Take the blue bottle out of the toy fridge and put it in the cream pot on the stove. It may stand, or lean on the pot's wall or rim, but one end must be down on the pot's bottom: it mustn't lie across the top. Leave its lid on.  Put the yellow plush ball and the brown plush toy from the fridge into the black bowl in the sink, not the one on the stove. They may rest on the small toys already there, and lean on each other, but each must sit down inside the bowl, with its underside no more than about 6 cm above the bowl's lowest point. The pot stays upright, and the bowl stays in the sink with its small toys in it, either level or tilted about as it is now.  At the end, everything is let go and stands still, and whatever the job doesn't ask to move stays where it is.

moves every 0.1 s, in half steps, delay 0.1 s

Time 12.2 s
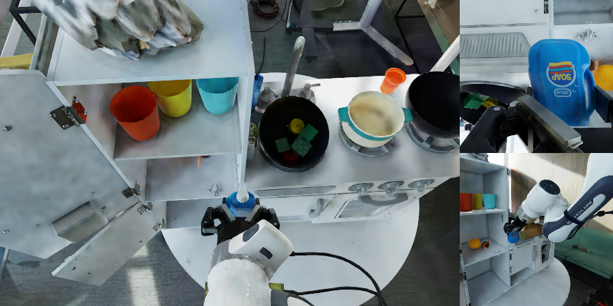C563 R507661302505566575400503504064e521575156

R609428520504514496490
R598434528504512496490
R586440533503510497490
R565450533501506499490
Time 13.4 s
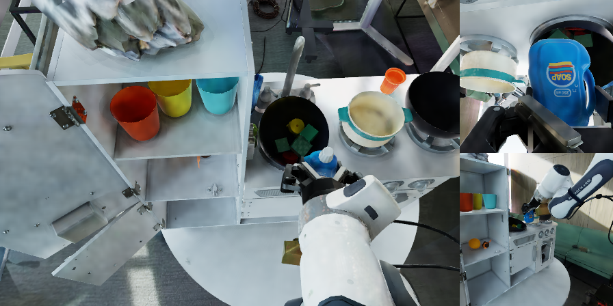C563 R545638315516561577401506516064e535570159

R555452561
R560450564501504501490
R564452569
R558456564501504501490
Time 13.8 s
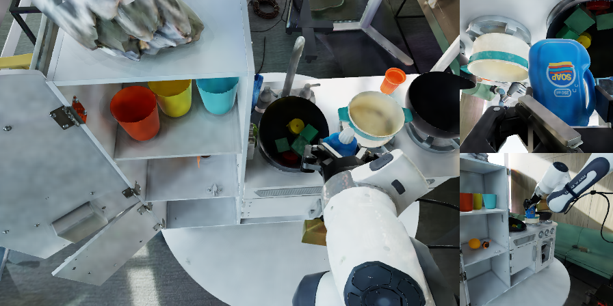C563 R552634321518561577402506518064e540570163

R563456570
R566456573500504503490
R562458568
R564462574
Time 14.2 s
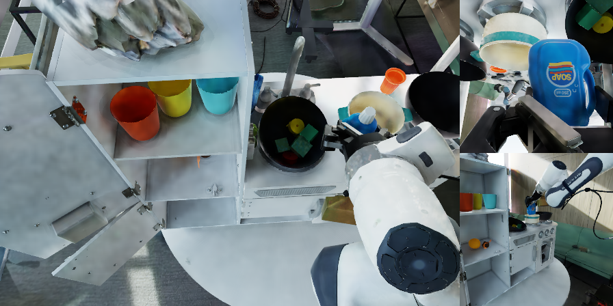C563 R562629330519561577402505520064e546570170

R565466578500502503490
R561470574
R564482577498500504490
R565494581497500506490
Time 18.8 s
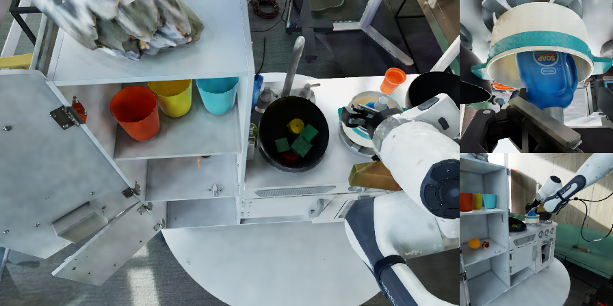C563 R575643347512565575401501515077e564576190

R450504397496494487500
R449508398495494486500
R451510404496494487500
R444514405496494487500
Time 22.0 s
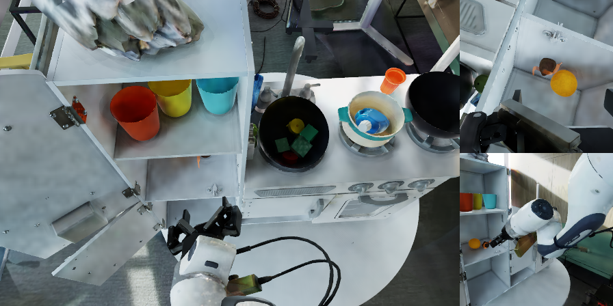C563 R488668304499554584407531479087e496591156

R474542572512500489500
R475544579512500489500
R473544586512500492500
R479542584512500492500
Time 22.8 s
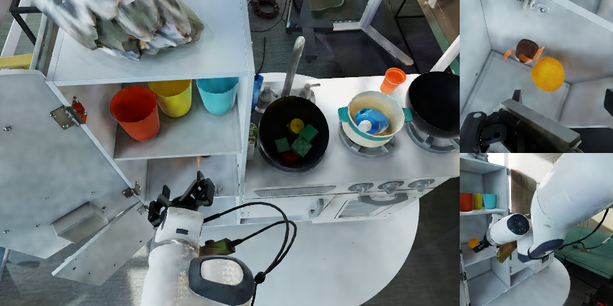C563 R474674321496548588410537476087e485605170

R495542575507502496500
R499540568504502496500
R503538560
R509534549
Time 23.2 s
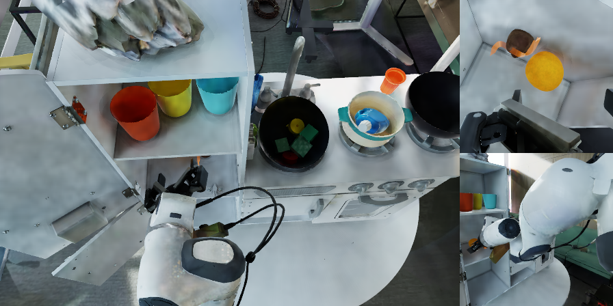C563 R470676329495545589411539476087e483611177

R513532542
R516532539501506499500
R518534538501506499500
R518536538501506499500
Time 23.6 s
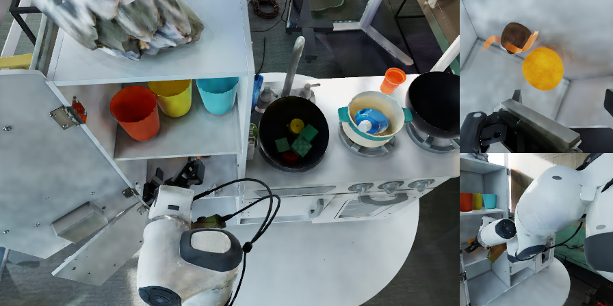C563 R468677334494545589411539475087e483613181

R519536539501506499500
R519536536501506499500
R521534532501506499500
R523532525500506497500
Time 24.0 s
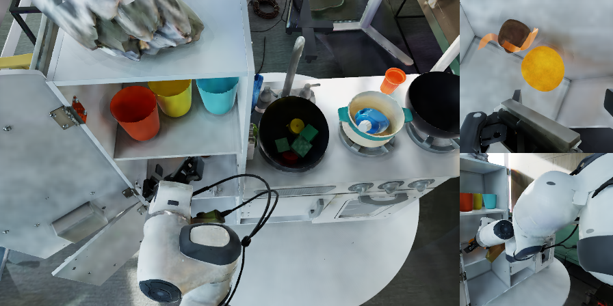C563 R467677336494544589411539475087e483615183

R522532521500506497500
R523530520500506497500
R525530518500506497500
R523528517500506497500
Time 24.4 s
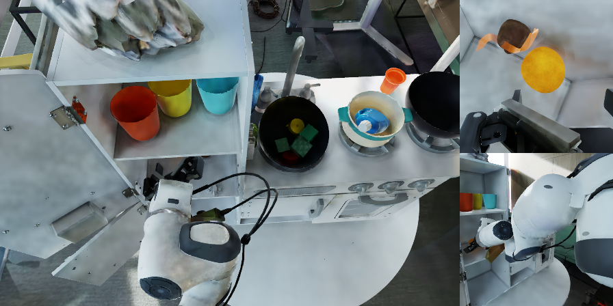C563 R467678337494544590412539475087e483616184

R516520512
R507508507
hold
R496494498
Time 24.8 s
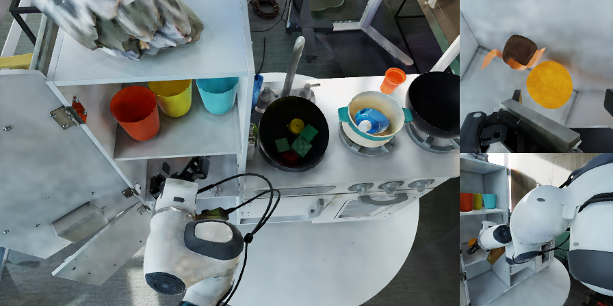C563 R471682340496544590411540477087e482619186

R499494496
R502496496
R504496496
R502496496
R502496496
R502496496
R502496496
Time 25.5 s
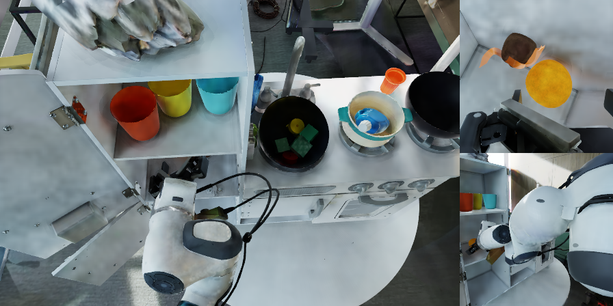C563 R470682340497544590411540477087e482619186

R500496494
R500496494
R502498496
R504500496
R504502496
R504502496
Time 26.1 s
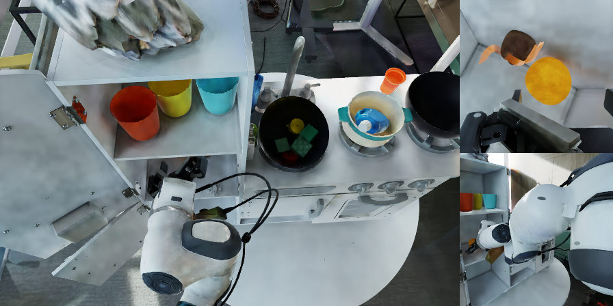C563 R470681340496544590411540477087e482619186

R504502496
hold
hold
hold
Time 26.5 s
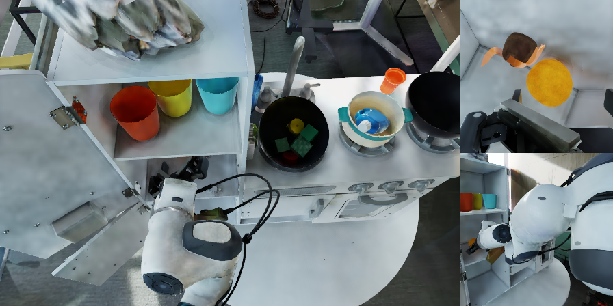C563 R470682340497544590411540477087e482619186

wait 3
R499500523
R499502544
R498506564
R494512580
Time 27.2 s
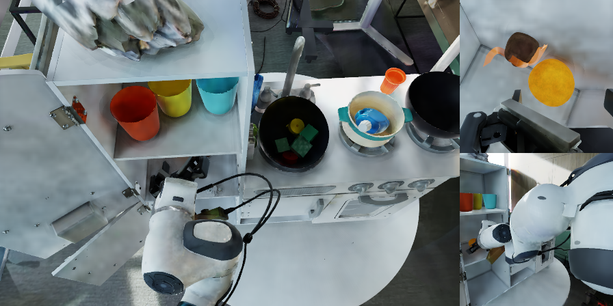C563 R471681341497544590411540478087e482619187

R490518582
R487520579
R485522570
R483524561
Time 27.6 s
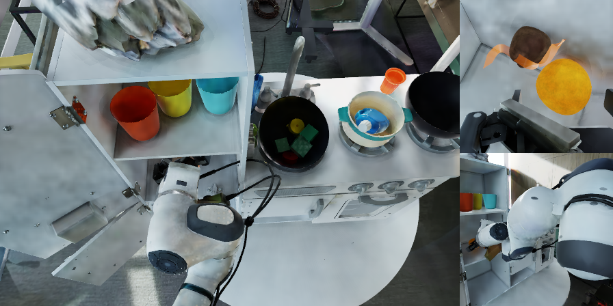C563 R472682348498544590411540478087e485620194

R483524550
R485524543
R487522536500498500460
R488522532501498499460
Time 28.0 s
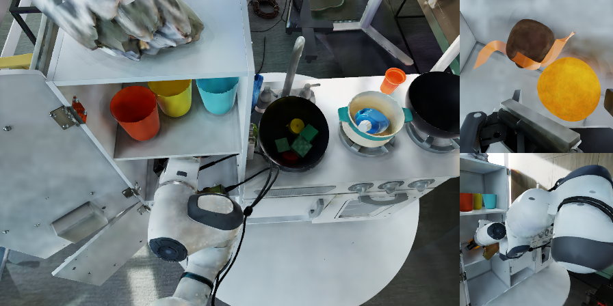C563 R471683353497544590411539478087e487621199

R490520525501498499460
R492518518501498499460
R492516512501498499460
R492516510501498499460
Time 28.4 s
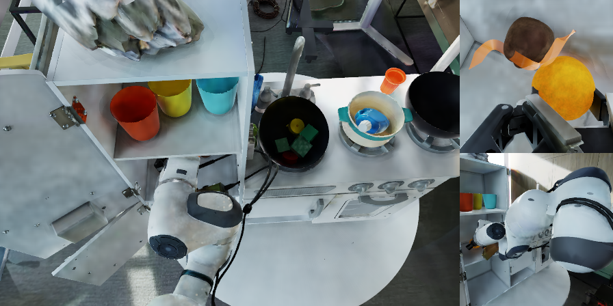C563 R471684355497544590411539478053e488622200

R494516508501498499460
R493516507501498499460
R493510507
R493504507
R494498508
R494492508
R494492508
R494494508
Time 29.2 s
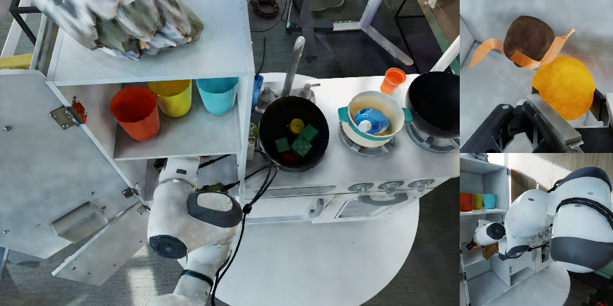C563 R471683355497544590411539478052e488622200

R494496505
R494498505
R495500507
R495500507
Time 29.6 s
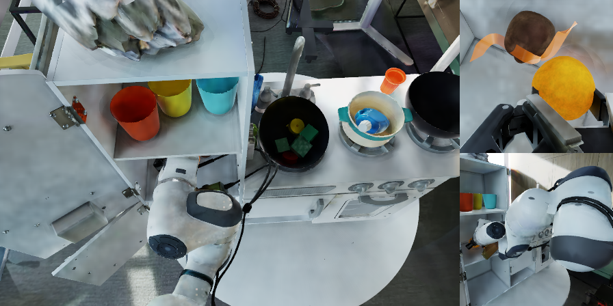C563 R470683355496544590411540477052e488621200

R498500507
R501502507
R503502506
R503504506
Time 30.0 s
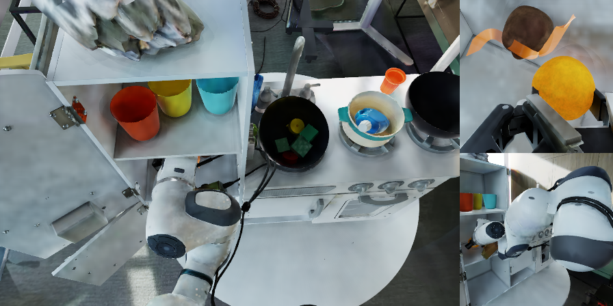C563 R470682355496544590411540477052e488621200

R501504504
R499506501
R497506500
R497506500
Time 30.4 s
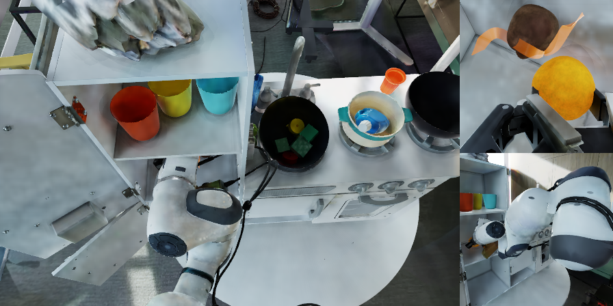C563 R470682356497544590411540477052e488621200

R497506500
R497504500
hold
hold
hold
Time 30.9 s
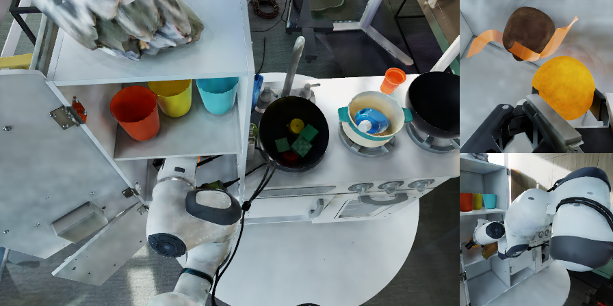C563 R470683356496544590411540477052e488621200

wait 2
R502496490
R501492480
R500488470
R501484459
R504480448500500503490
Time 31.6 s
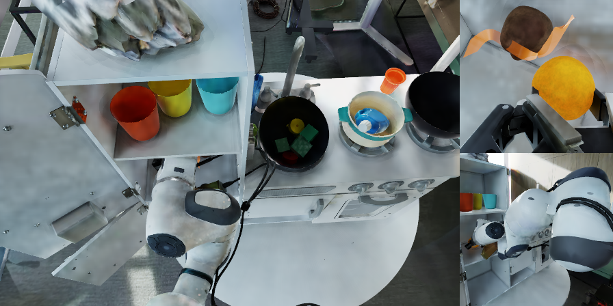C563 R469682355496544590411540477052e488621200

R507478442
R509476435
R512474433
R514470420498500507490
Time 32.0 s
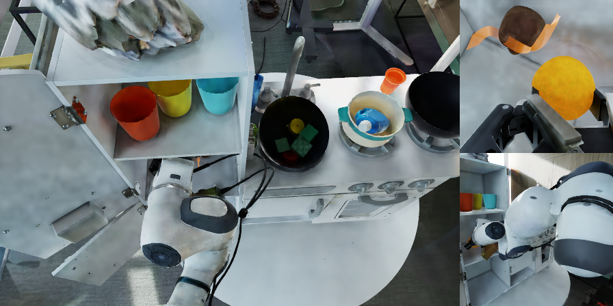C563 R468681351497543590412541477052e486621196

R516466410498500507490
R521462398498500507490
R526460385495500507490
R527464390495500507490
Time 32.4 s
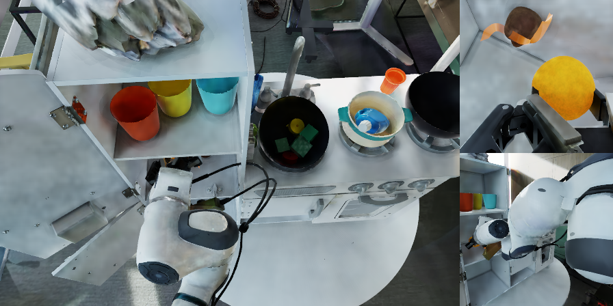C563 R468677344496542590411540478052e484617188

R536464387491502505490
R541466385490502504490
R545472392490502501490
R554476390486502496490
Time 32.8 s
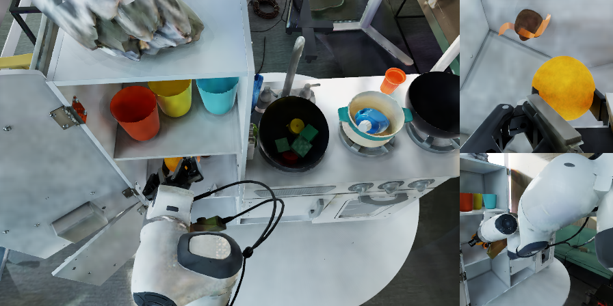C563 R470669331497542591410538479052e483610176

R562480390482502492490
R563486397479504492490
R572490398476504492490
R578494398474504492490
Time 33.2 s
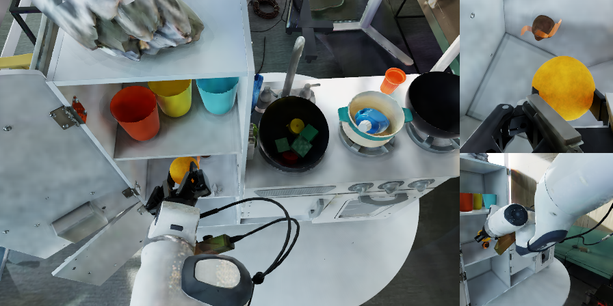C563 R476662321501544590410540481052e488601165

R576502405472504490490
R580508409469504490490
R584514414467502490490
R579520421465500491490
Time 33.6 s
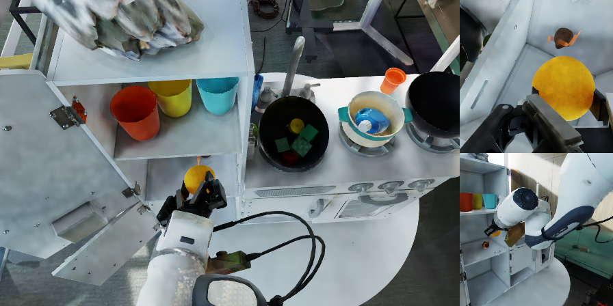C563 R486655312508550587411542484052e498589156

R583524428464498492490
R583530434461498492490
R570540443462496494490
R569544454462494497490
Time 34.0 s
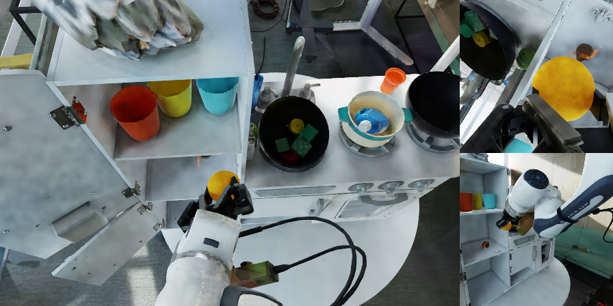C563 R500648306514557581412544484052e513579151

R573546464462492497490
R565546471465492497490
R565548485465488500490
R561546496466486501490
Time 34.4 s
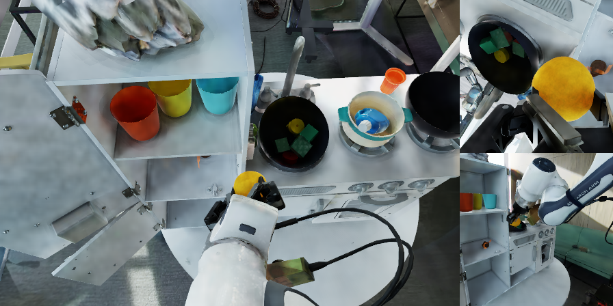C563 R512644305515565574412543481052e528573151

R554544503467486503490
R550542520470484505490
R545542532470480508490
R536544534473478508490
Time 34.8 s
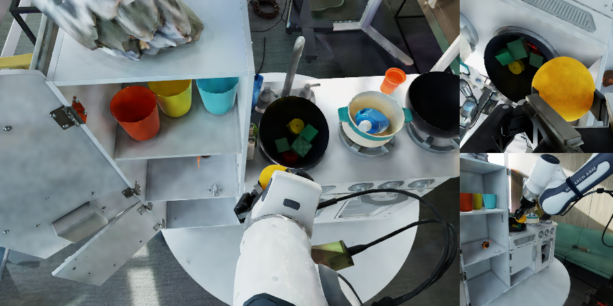C563 R523642307513571569411539477052e536570154

R530548548474476510490
R524550559474474513490
R514552557475474511490
R505556568477470513490
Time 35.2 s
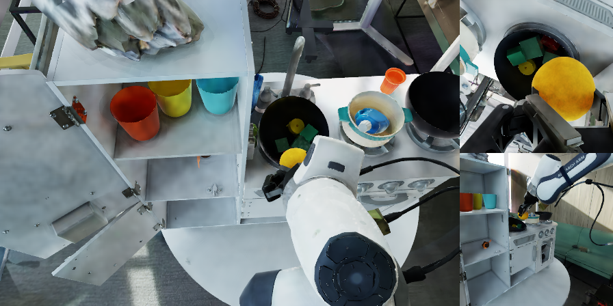C563 R533639316504577564410531468052e545569162

R497558578477468516490
R489560574479468516490
R480564583481466517490
R470570589482462519490
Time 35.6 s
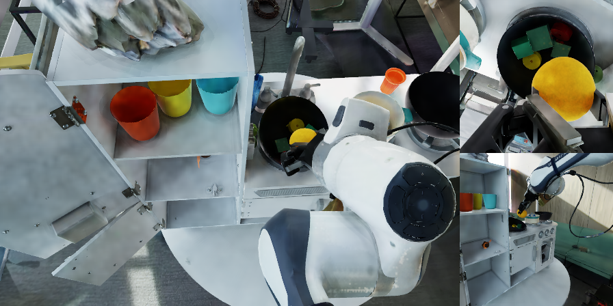C563 R538639327492580559412522458052e549570173

R465570572485466516490
R459576574485466516490
R455580573485468516490
R459576556488472514490
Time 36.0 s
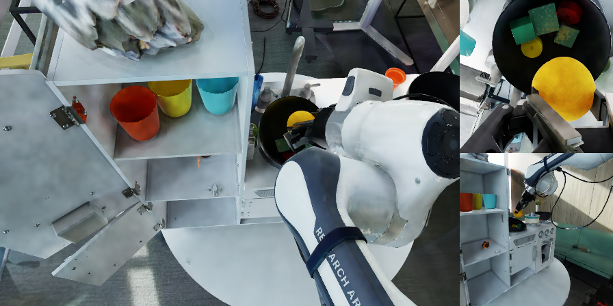C563 R537641338478581554416512448052e553574186

R462580550489474512490
R464582543489476512490
R463582533490478509490
R463582528491480508490
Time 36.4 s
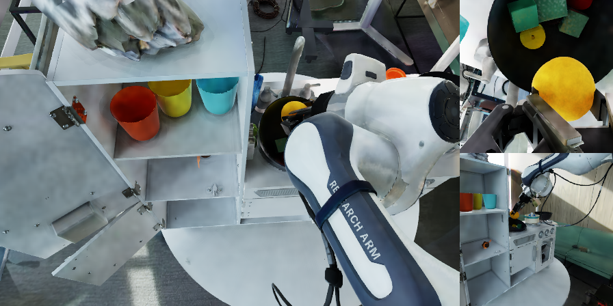C563 R535644346469581551419506441052e555578195

R464582519491482508490
R465580512491482505490
R467576508491484505490
R469570501493486504490
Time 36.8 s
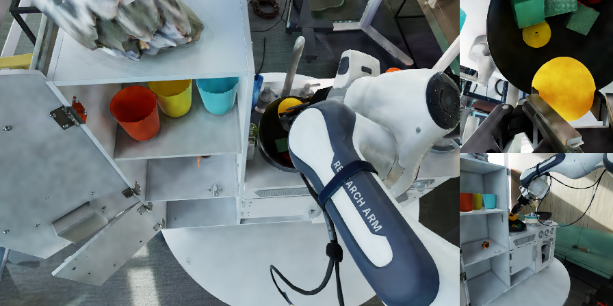C563 R534648350465580549421503438052e556581201

R469570498493486504490
R469572496493486504490
R471576494493488504490
R471574491493488501490
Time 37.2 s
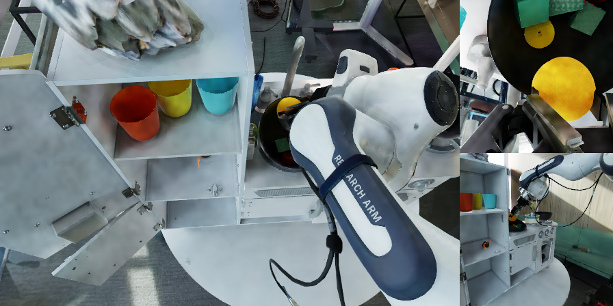C563 R534650352464580548422503437052e557582203

R471570491493488501490
R469564490493488501490
R471560489494488503522
R471560489494488503522
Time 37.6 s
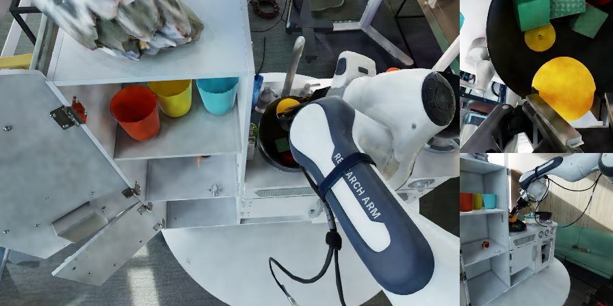C563 R534651352464580548422502437052e557583204

R472560487493488501522
R477556489494492500514
R483540491497494500505
R490520492
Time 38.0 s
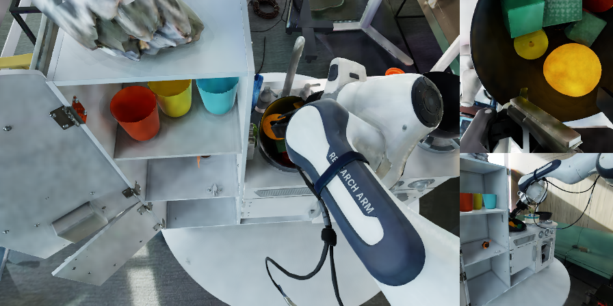C563 R531657352461581544425500434075e558584206

R497504494
R500494494
R502492496
R502492496
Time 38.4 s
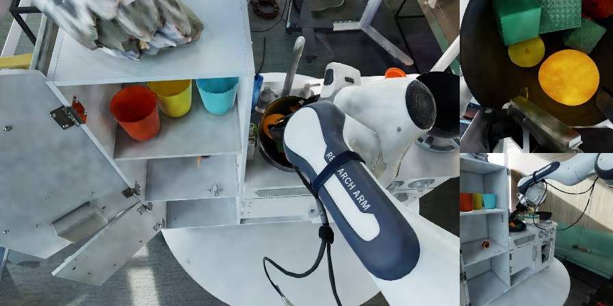C563 R530660352460581543426499433075e558585207

R502494496
R502496496
R502498496
hold
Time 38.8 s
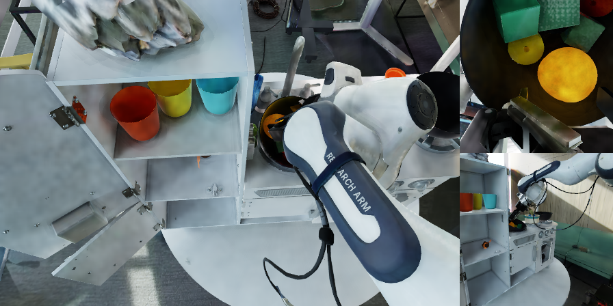C563 R530659351460581544426500433075e558585206

hold
hold
hold
hold
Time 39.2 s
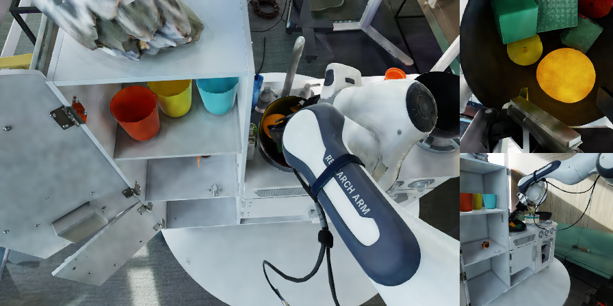C563 R530659351461581544426500433075e557584205

hold
R505484488500504500500
R506468473
R513462445503512500500
R518458422503518500500
R518472427501518499500
R519484413501522499500
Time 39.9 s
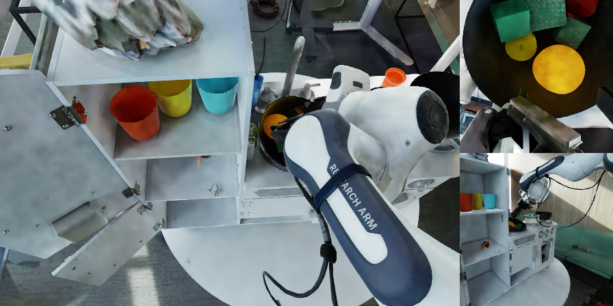C563 R531653346462579548423502437075e556580199

R519492405501526499500
R518498409503526500500
R510502400503528500500
R501502394503532500500
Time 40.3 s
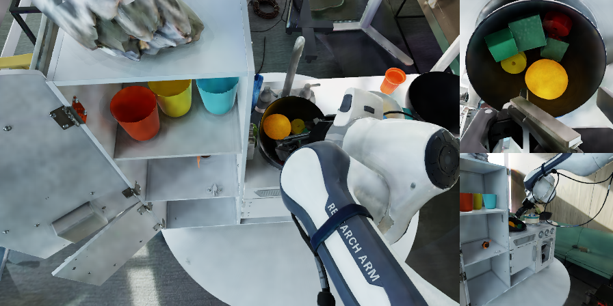C563 R535652335468578554416503446075e553574187

R493504399503530500500
R474506400504530499500
R461506400506532500500
R459508413504530502500
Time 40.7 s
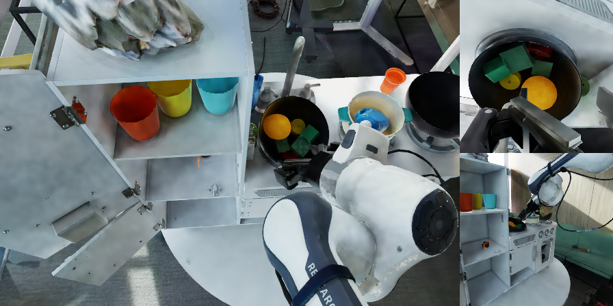C563 R535652323477577560409504459075e549571174

R446510419504528502500
R437512427506530500500
R440512439506526500500
R431518447506526500500
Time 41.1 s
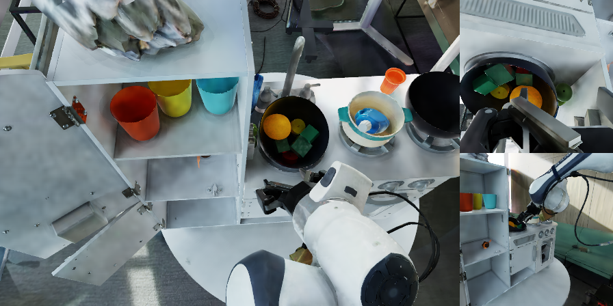C563 R527654311485574565404504474075e544569164

R429520454504528502500
R449514470503522500500
R446516479503522500500
R443518484504522499500
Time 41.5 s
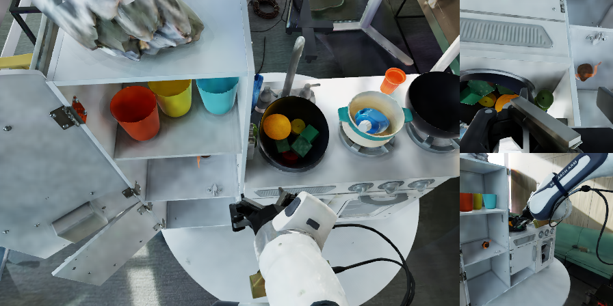C563 R517656305491573568401503484075e537570159

R428524492506526500500
R415532496507528499500
R436524501506522497500
R437526514509522498500
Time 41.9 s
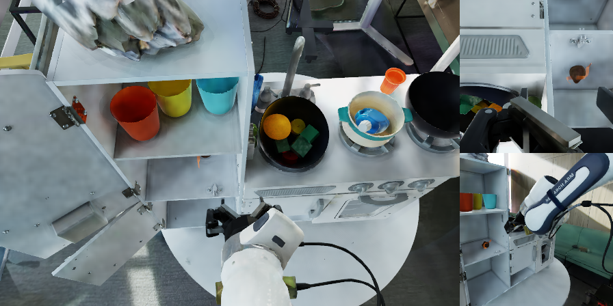C563 R507660302497571570400501495075e526573156

R433526528510524499500
R432524532508522500500
R425528546510522502500
R422532557511524501500
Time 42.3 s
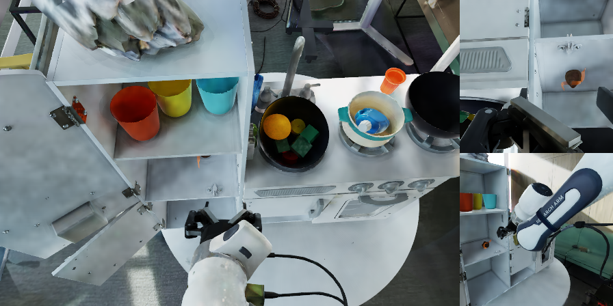C563 R498666302505568573400501506075e510581155

R427532560511522501500
R430540571511524501500
R434546579510524499500
R439544579508522500500
